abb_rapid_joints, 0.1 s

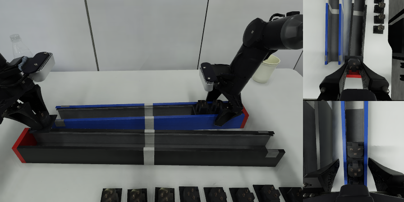R joints 7 127 -95 18 63 -92, 423 -182 48, -3 28 -96, 100 3 -3, 82. L joints 1 102 -72 -21 67 99, 329 239 116, -3 -33 -94, -100 -1 4, 32. Camera 8 -5 435, 76 -1 -65, -1 -100 0
T_ROB_R: MoveAbsJ [7.4,127.0,-95.0,18.0,63.5,-92.0], vmax, fine, tool0;
T_ROB_R: g_MoveTo 81.8;
T_ROB_L: MoveAbsJ [0.8,101.7,-71.7,-20.7,67.1,99.2], vmax, fine, tool0;
T_ROB_L: g_MoveTo 31.7;

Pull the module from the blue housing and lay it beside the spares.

T_ROB_R: MoveAbsJ [8.5,125.1,-98.3,19.7,67.2,-91.2], vmax, fine, tool0;
T_ROB_R: g_MoveTo 82.3;
T_ROB_L: MoveAbsJ [-6.1,91.6,-56.9,-22.5,58.9,95.1], vmax, fine, tool0;
T_ROB_L: g_MoveTo 21.0;
